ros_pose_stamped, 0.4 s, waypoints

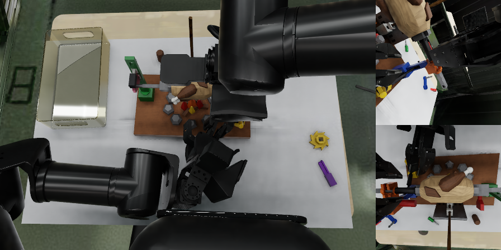R 407 -47 186, 24 -4 -97, 97 -4 24, 30. L 379 -28 102, 89 -39 -24, -45 -84 -30, 20. Camera 137 8 821, 29 6 -96, 1 -100 -6
right_pose: {position: {x: 0.4071, y: -0.0474, z: 0.1863}, orientation: {x: 0.719, y: 0.684, z: 0.074, w: 0.097}}
right_gripper: {position: 0.0302}
left_pose: {position: {x: 0.3787, y: -0.0282, z: 0.1018}, orientation: {x: 0.734, y: -0.280, z: 0.617, w: 0.030}}
left_gripper: {position: 0.0201}

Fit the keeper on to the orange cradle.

right_pose: {position: {x: 0.3738, y: -0.1309, z: 0.2007}, orientation: {x: 0.792, y: 0.599, z: 0.084, w: 0.086}}
right_gripper: {position: 0.0307}
left_pose: {position: {x: 0.3771, y: -0.0272, z: 0.1164}, orientation: {x: 0.729, y: -0.286, z: 0.621, w: 0.035}}
left_gripper: {position: 0.0212}
